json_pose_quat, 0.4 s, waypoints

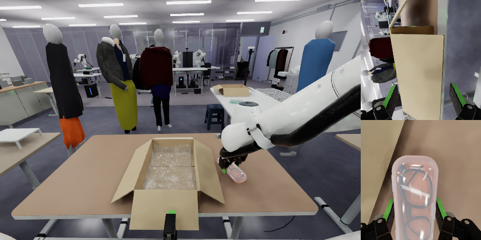R 405 -281 46, 12 4 -99, 39 -92 1, 63. L 143 -23 65, 94 1 -34, -34 0 -94, 84. Camera -126 -62 552, 91 3 -42, 2 -100 -2
{"right": {"position": [0.405, -0.281, 0.046], "rotation": [0.009, -0.979, -0.196, -0.061], "gripper": 0.063}, "left": {"position": [0.143, -0.023, 0.065], "rotation": [0.408, -0.581, 0.577, -0.403], "gripper": 0.084}}

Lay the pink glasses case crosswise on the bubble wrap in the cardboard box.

{"right": {"position": [0.406, -0.233, 0.114], "rotation": [0.016, -0.955, -0.290, -0.057], "gripper": 0.023}}
